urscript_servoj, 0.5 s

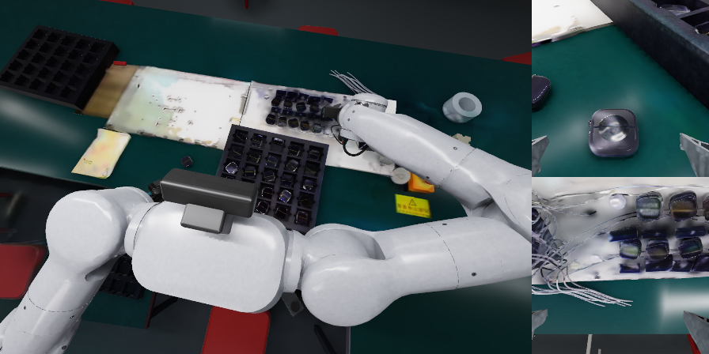R joints 36 -26 -50 -120 -44 -14 48, 465 -250 249, 59 -3 -81, 5 100 0, 82. L joints -18 66 64 -111 -18 -15 -37, 144 291 49, 70 -43 -57, -53 -85 0, 83. Camera 27 -74 864, 27 5 -96, 20 -98 0
servoj([0.6199, -0.4580, -0.8641, -2.0933, -0.7705, -0.2509, 0.8399]) # right
rq_move(1) # right
servoj([-0.3061, 1.1591, 1.1086, -1.9359, -0.3091, -0.2615, -0.6473]) # left
rq_move(0) # left

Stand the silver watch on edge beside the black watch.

rq_move(0) # right
servoj([-0.4047, 1.1475, 1.1839, -1.8720, -0.2652, -0.2464, -0.6141]) # left
rq_move(69) # left
